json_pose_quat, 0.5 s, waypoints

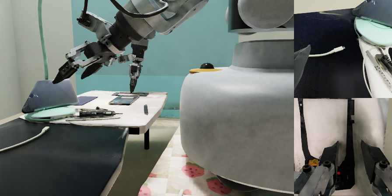R 384 -275 15, 17 0 -99, 3 -100 0, 28. L 413 219 112, 79 -11 -61, -16 -99 -2, 92. Camera 159 710 169, 16 -97 -18, -99 -16 -1
{"right": {"position": [0.384, -0.275, 0.015], "rotation": [0.000, 0.996, 0.013, 0.085], "gripper": 0.028}, "left": {"position": [0.413, 0.219, 0.112], "rotation": [0.026, 0.893, -0.074, 0.443], "gripper": 0.092}}

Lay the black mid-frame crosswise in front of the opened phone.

{"right": {"position": [0.384, -0.275, 0.010], "rotation": [0.001, 0.996, 0.014, 0.085], "gripper": 0.027}}
